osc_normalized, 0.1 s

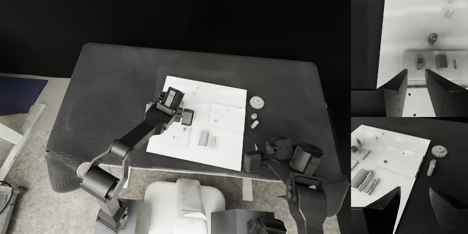R 267 -234 160, 75 19 -63, 24 -97 -1, 36. L 419 92 63, 58 -8 -81, -13 -99 0, 22. Camera 19 55 854, 43 2 -90, 8 -100 2

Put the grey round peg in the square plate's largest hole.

[0.131, -0.029, -0.110, -0.006, 0.084, -0.083, 0.14, -0.114, 0.082, 0.107, -0.011, -0.018, -0.047, 0.50]
